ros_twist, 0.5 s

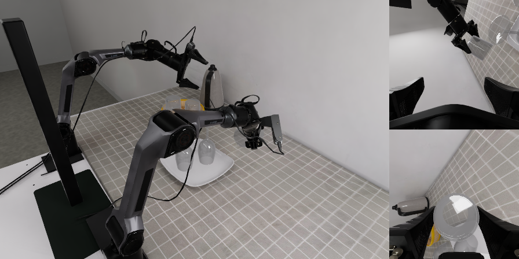R 539 -221 168, 62 36 -69, -37 -64 -67, 76. L 475 18 327, 41 -86 -30, -19 24 -95, 100. Camera -98 -715 684, 50 67 -54, 80 -60 1

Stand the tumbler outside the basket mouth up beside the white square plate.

right_twist: {linear: {x: -0.037, y: 0.086, z: 0.084}, angular: {x: 0.68, y: 0.11, z: -0.21}}
right_gripper: {position: 0.070}
left_twist: {linear: {x: 0.000, y: 0.000, z: 0.000}, angular: {x: 0.00, y: 0.00, z: 0.00}}
left_gripper: {position: 0.100}
